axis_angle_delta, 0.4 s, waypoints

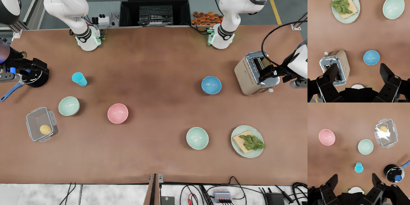R 516 -506 443, -12 0 -99, 11 -99 -1, 89. L 569 486 463, -3 3 -100, -3 -100 -3, 89. Camera 859 21 1038, -32 -2 -95, 0 100 -2

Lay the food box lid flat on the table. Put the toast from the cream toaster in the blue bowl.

right position: 0.3 -2.2 -1.9; rotation: 0.00 -0.25 0.97 1.4
left position: -2.2 2.1 -1.3; rotation: -0.45 0.00 0.89 1.1; gripper: 5.0
